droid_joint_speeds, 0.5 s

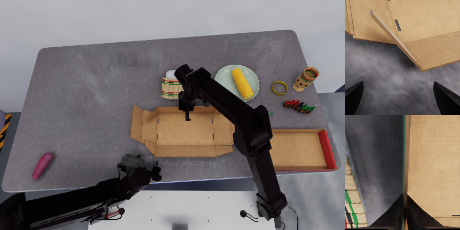R joints 32 132 114 -61 -11 125, 397 -15 57, 2 27 -96, -100 3 -1, 2. L joints -64 63 13 0 -31 -34, 183 129 31, 68 -27 -68, -32 -94 5, 76. Camera 0 -14 878, 41 4 -91, -2 -100 -5

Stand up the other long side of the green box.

[0.00, 0.01, 0.02, -0.02, 0.00, 0.00, 1.00, 0.57, -0.05, -0.13, 0.52, 0.64, 0.36, 0.05]
